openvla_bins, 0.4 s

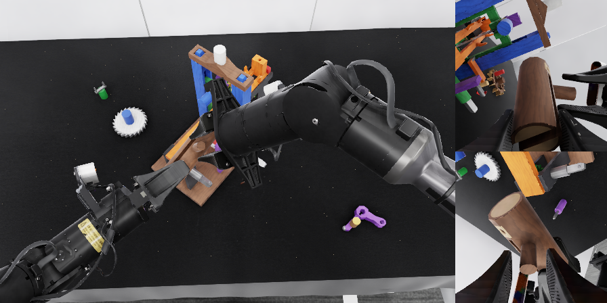R -32 -9 538, -58 19 79, 34 94 3, 26. L -76 31 561, 75 -57 33, 25 -21 -95, 34. Camera 704, -2 -47 -88

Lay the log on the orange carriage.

125 129 131 128 128 128 69 128 128 128 128 128 128 0
